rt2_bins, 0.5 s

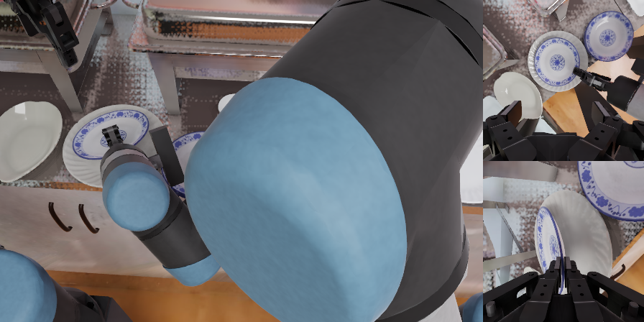R 304 252 77, 65 37 -66, -57 -33 -75, 4. L 332 304 303, 1 1 -100, -65 -76 -2, 85. Camera -118 7 714, 55 3 -83, 7 -100 1

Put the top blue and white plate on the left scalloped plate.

0 127 128 120 128 128 128 255 128 128 128 128 128 128 0
